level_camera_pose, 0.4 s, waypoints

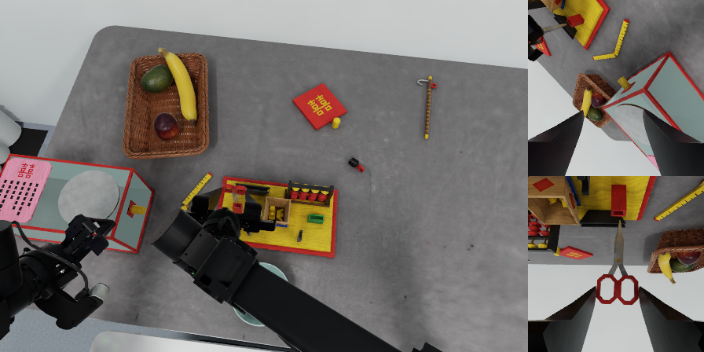R -56 601 213, 11 58 81, -99 1 13, 45. L -272 554 122, 24 77 59, -72 55 -43, 62. Camera 765, 0 92 38, 100 0 0
R486650303511558581401501513045 L432638280524577559428555457062

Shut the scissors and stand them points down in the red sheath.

R486650303512557581401504512034
